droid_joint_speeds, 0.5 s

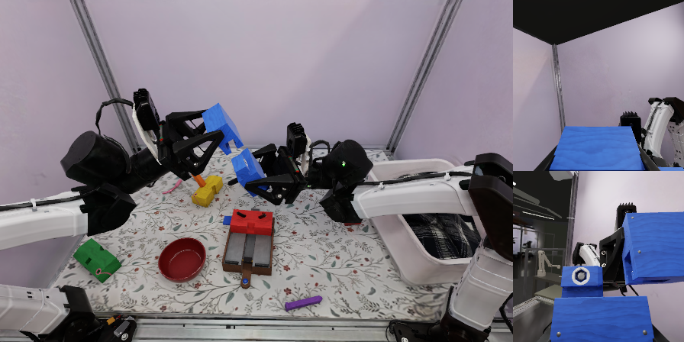R joints 52 101 60 72 -53 19, 161 32 365, -32 89 32, 95 29 13, 60. L joints -45 67 44 54 26 -7, 190 90 444, 21 -86 46, -94 -30 -14, 60. Camera -172 9 649, 77 2 -64, 2 -100 -1

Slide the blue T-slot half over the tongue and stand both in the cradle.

[0.00, 0.00, 0.00, 0.00, 0.00, 0.00, 0.79, -0.09, 0.01, -0.03, 0.03, -0.05, 0.02, 0.80]
